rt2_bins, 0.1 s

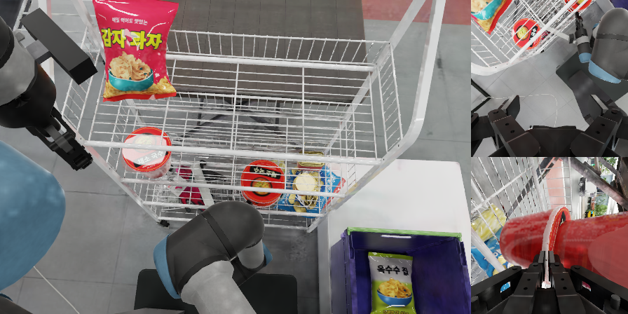R 416 -13 -391, 81 -48 -34, 30 -17 94, 4. L 328 260 312, -2 3 -100, -66 -75 -1, 85. Camera 149 7 756, 36 3 -93, 7 -100 0

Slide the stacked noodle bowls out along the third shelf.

0 128 128 128 128 128 128 255 128 128 128 128 128 128 0
